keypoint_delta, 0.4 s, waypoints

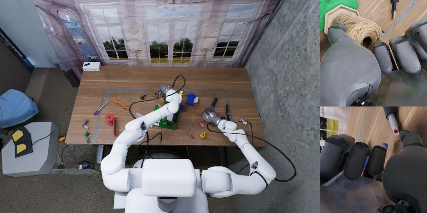R 396 1299 668, 43 50 75, 83 10 -54, 30, tips -65 -141 233, -63 -180 234, -26 -135 139, -12 -144 129, 5 -151 122. L 32 1241 753, -47 87 -15, -29 1 96, 65, tips -76 132 219, -79 212 218, -32 147 125, -13 153 117, 9 153 118. Camera 1335, 1 88 48, 100 -1 0

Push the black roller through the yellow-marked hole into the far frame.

R500500500504501498496499502t500500500i500500500 L500500500495500516505500484t498493499i498505499
